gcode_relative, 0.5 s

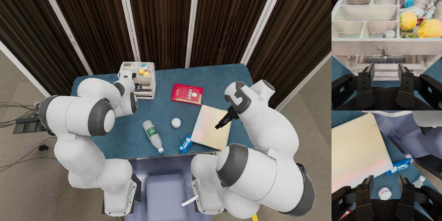R 276 -319 206, -11 44 -89, -70 60 38, 44. L 568 178 204, 68 -6 -74, -8 -100 1, 42. Camera -164 -34 1118, 51 1 -86, -2 -100 -2

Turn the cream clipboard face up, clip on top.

T1 G91 G1 X-35.2 Y-47.1 Z-66.4 A12.4 B14.2 C-29.2 S43.5
T2 G91 G1 X-60.2 Y10.1 Z16.7 A-1.6 B19.0 C-5.5 S42.1
